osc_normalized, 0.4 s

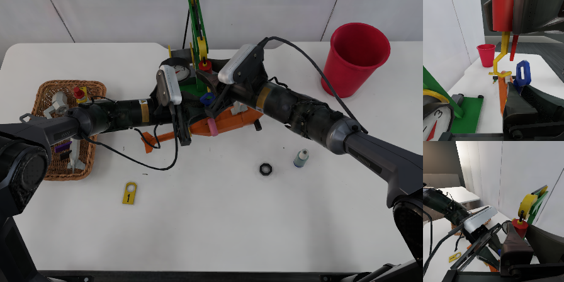R 405 -12 309, 60 78 -20, 79 -61 2, 25. L 379 -11 208, 24 -93 -27, -97 -25 -1, 17. Camera -8 -24 853, 43 1 -90, -1 -100 -2

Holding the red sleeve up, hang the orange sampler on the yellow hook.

[0.000, 0.000, 0.000, 0.000, 0.000, 0.000, 1.00, 0.069, 0.004, 0.003, -0.002, -0.003, 0.002, 1.00]
